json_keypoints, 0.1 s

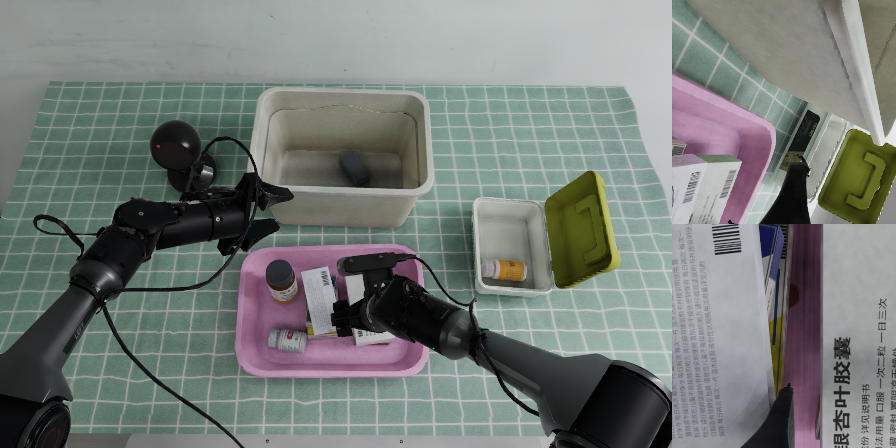R 249 -58 65, 24 11 -97, 18 -98 -7, 79. L 373 92 205, 44 -71 -55, 39 -40 83, 58. Camera 5 -3 862, 46 0 -89, 0 -100 0
{"right": {"points": [220.5, -71.0, 181.0, 240.1, -8.8, 68.7, 257.7, -106.2, 61.7]}, "left": {"points": [320.1, 177.1, 271.2, 388.3, 76.4, 237.7, 357.7, 107.2, 173.2]}}

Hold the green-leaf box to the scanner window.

{"right": {"points": [223.0, -74.8, 167.6, 242.3, -13.2, 54.8, 259.2, -111.2, 48.2]}, "left": {"points": [320.0, 177.0, 271.3, 388.5, 76.3, 238.0, 357.5, 107.3, 173.0]}}
